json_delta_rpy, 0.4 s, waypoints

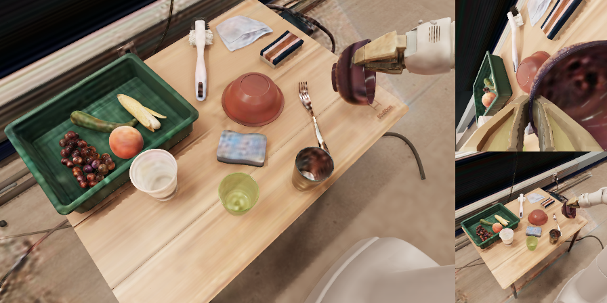R 431 -217 173, 75 37 -55, -34 -50 -80, 8. Camera 297 271 618, 33 -31 -89, -69 -72 -1

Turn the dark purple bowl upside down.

{"arm": {"position": {"x": 10.4, "y": -22.8, "z": 9.9}, "rotation": {"roll": 12.3, "pitch": -12.2, "yaw": -7.7}, "grip": 0.00}}
